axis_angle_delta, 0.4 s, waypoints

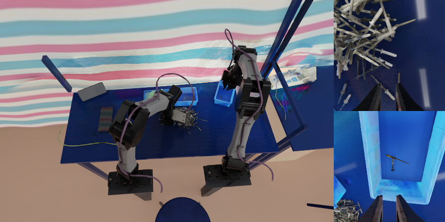R 416 -287 107, 0 16 -99, -39 -91 -15, 13. L 278 28 37, 5 -7 -100, -97 22 -6, 14. Camera -172 44 973, 48 -1 -88, -6 -100 -2

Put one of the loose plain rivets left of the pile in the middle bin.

right position: 0.0 -0.7 0.8; rotation: -0.79 -0.54 -0.28 1.7; gripper: 1.5
left position: -0.6 0.9 -0.8; rotation: 0.93 0.33 -0.16 2.6; gripper: 1.4
